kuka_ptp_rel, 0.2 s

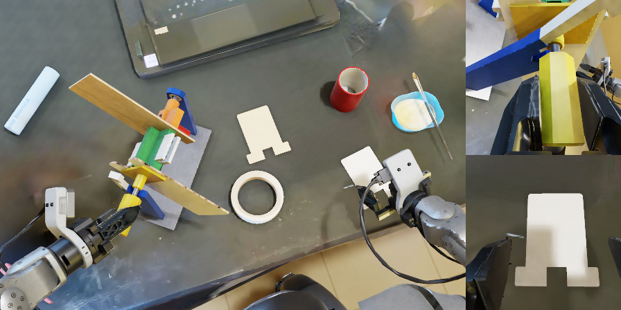R joints 38 -59 -13 -20 63 20 -1, 181 -320 46, 68 -1 -73, -2 -100 0, 78. L joints -57 62 -19 18 -97 79 -22, 311 93 193, 23 -88 -41, -41 -47 78, 26. Camera 96 35 979, 26 -15 -95, -49 -87 0

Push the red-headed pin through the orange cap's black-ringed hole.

R: GRIP(78.5)
L: PTP_REL {A1 0.15, A2 -0.63, A3 -0.44, A4 0.50, A5 1.52, A6 -0.91, A7 -1.81}
L: GRIP(0.0)
